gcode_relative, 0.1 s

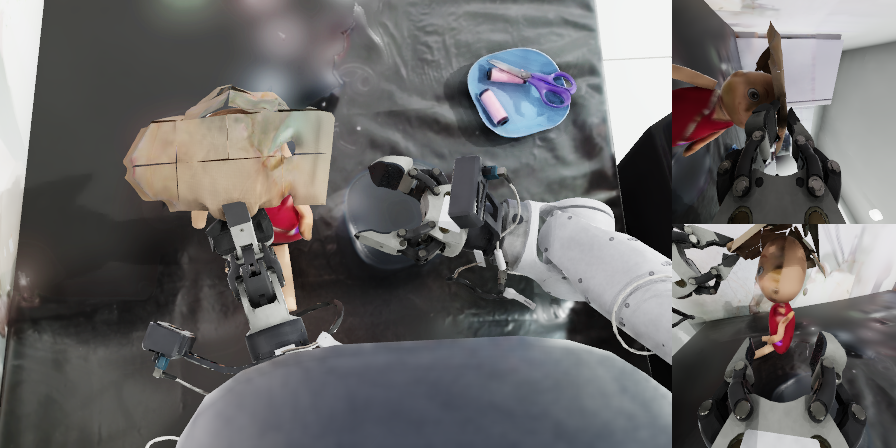R 472 -22 124, 22 97 11, 97 -21 -9, 79. L 419 111 234, 94 31 17, -17 -2 99, 9. Camera 150 20 986, 32 -1 -95, -2 -100 0

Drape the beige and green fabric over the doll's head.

T1 G91 G1 X0.0 Y0.0 Z0.0 A0.0 B0.0 C0.0 S79.6
T2 G91 G1 X0.0 Y0.0 Z0.0 A0.0 B0.0 C0.0 S0.0
